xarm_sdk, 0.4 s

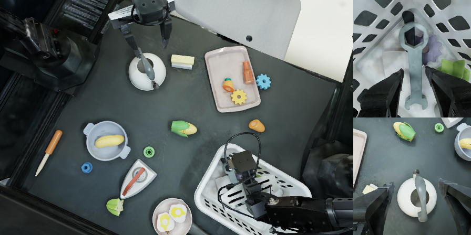R -84 -167 200, 50 42 -76, 72 -69 9, 61. L 143 192 40, -12 -18 -98, -68 73 -4, 30. Camera 151 0 756, -17 -7 -98, -40 92 1
right.set_servo_cartesian([-84.4, -167.1, 200.4, 173.1, -40.1, 50.7])
right.set_gripper_position(850)
left.set_servo_cartesian([143.0, 191.9, 40.0, -177.4, -12.3, -137.3])
left.set_gripper_position(427)

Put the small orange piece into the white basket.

right.set_servo_cartesian([-84.3, -167.1, 200.2, 173.1, -40.1, 50.6])
left.set_servo_cartesian([144.1, 184.9, 97.3, -174.8, -12.7, -137.6])
left.set_gripper_position(436)
